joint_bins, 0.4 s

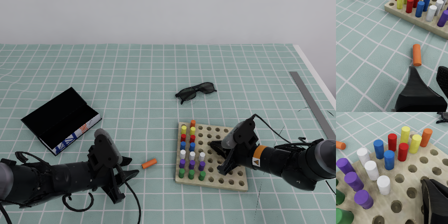R joints 16 109 -28 -36 -47 10, 331 -114 25, 58 60 -55, 71 -70 -1, 0. L joints -19 92 -21 57 -38 -20, 260 113 44, 43 -65 -63, -85 -53 -3, 30. Camera 25 32 554, 63 -2 -78, -2 -100 2

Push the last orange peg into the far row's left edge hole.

128 128 128 128 128 128 0 120 146 111 130 129 128 79
